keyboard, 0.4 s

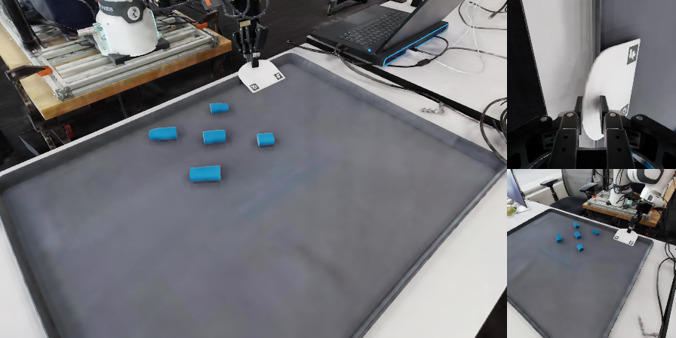R 0 443 844, 11 89 -45, 59 -42 -69, 20. Camera 478, 1 71 70, 100 -1 0

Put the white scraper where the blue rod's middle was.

> d1 r2 s1 x20
